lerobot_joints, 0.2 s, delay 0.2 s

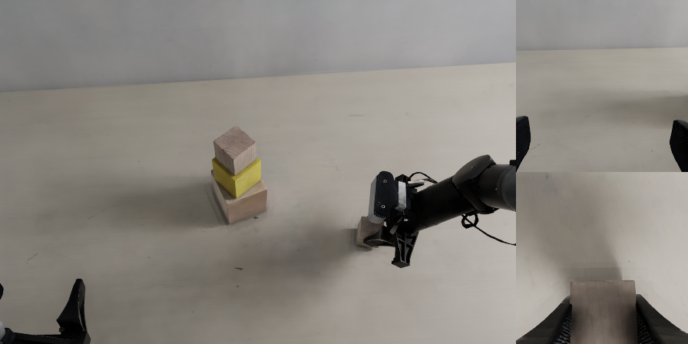R joints 1 106 -46 50 37 -116, 305 -202 37, 13 47 -88, 96 -28 -1, 39. L joints -6 0 1 4 20 -1, 176 296 187, 96 -2 -27, -3 -100 -3, 100. Camera 0 23 710, 55 -3 -84, -6 -100 0
{"right_j1.pos": 1.0, "right_j2.pos": 106.4, "right_j3.pos": -45.8, "right_j4.pos": 49.7, "right_j5.pos": 37.5, "right_j6.pos": -116.0, "right_grip.pos": 39, "left_j1.pos": -6.2, "left_j2.pos": 0.3, "left_j3.pos": 1.3, "left_j4.pos": 4.1, "left_j5.pos": 20.2, "left_j6.pos": -1.4, "left_grip.pos": 100}

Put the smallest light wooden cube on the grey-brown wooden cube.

{"right_j1.pos": 7.5, "right_j2.pos": 92.1, "right_j3.pos": -55.7, "right_j4.pos": 34.7, "right_j5.pos": 49.0, "right_j6.pos": -81.3, "right_grip.pos": 28, "left_j1.pos": -6.2, "left_j2.pos": 0.3, "left_j3.pos": 1.3, "left_j4.pos": 4.1, "left_j5.pos": 20.2, "left_j6.pos": -1.4, "left_grip.pos": 100}
